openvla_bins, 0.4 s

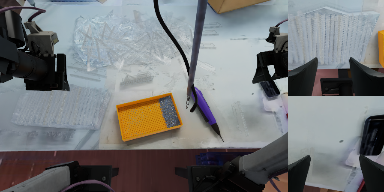R 471 -70 596, -11 11 99, 98 -18 13, 86. L -271 -29 481, 1 3 100, 100 1 -1, 55. Camera 622, 0 -40 -92

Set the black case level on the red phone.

176 123 151 116 136 138 253 128 128 128 128 128 128 162
